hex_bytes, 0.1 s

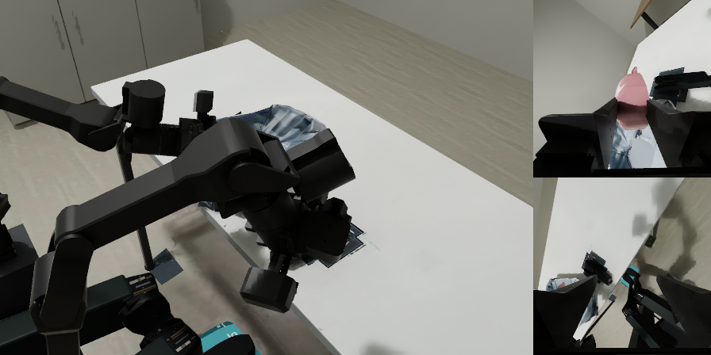R 47 522 451, 31 91 27, -34 37 -86, 86. L -51 529 728, 96 23 16, -11 83 -54, 30. Camera 742, 0 64 77, 100 0 0

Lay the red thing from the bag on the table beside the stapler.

80D8127F480180C7C600083683D81980C805844FFF
